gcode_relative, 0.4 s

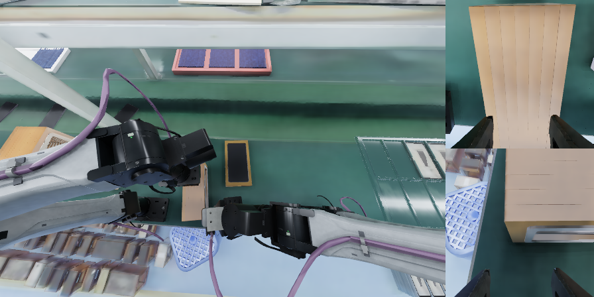R -5 33 102, -9 65 -75, 99 13 -1, 40. L 106 130 162, -1 0 -100, 12 -99 0, 37. Camera 57 9 568, 35 4 -94, 5 -100 -2

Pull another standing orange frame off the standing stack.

T1 G91 G1 X-1.4 Y11.6 Z-18.2 A-0.1 B-0.1 C-0.2 S40.1
T2 G91 G1 X1.1 Y-6.0 Z-9.1 A0.3 B0.1 C0.0 S0.0
